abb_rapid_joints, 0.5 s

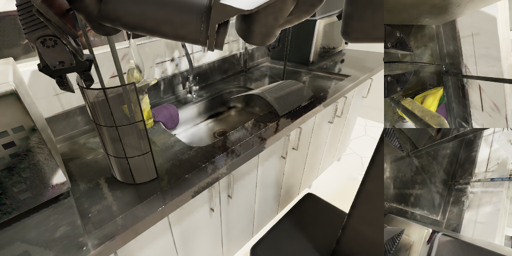R joints 34 -9 -60 -137 -4 39 75, 264 -452 278, 75 30 -60, 38 -93 1, 103. L joints 16 52 54 -79 7 35 -71, 350 712 285, 72 -14 -68, -20 -98 -1, 29. Camera -272 788 462, 71 -47 -53, -60 -80 -10
T_ROB_R: MoveAbsJ [34.3,-8.6,-59.6,-137.0,-3.7,39.4,74.7], vmax, fine, tool0;
T_ROB_R: g_MoveTo 103.0;
T_ROB_L: MoveAbsJ [16.0,51.7,54.2,-79.2,7.3,35.1,-71.2], vmax, fine, tool0;
T_ROB_L: g_MoveTo 28.5;

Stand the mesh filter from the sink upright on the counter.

T_ROB_L: MoveAbsJ [24.7,51.0,68.3,-88.5,5.4,42.2,-80.5], vmax, fine, tool0;
T_ROB_L: g_MoveTo 44.7;
